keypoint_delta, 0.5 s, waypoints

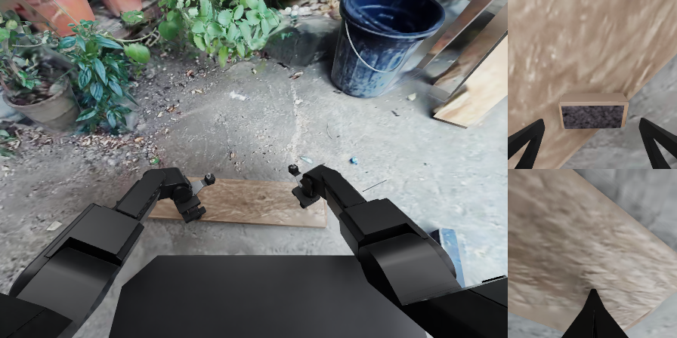R 179 742 299, -1 100 -1, 85 2 53, 0. L -209 712 271, 3 100 -1, 56 -2 -83, 99. Base. Camera 774, 0 87 50, 100 0 0

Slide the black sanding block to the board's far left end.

R502503498502500502502500501 L504501500499500500500500500 B500500500
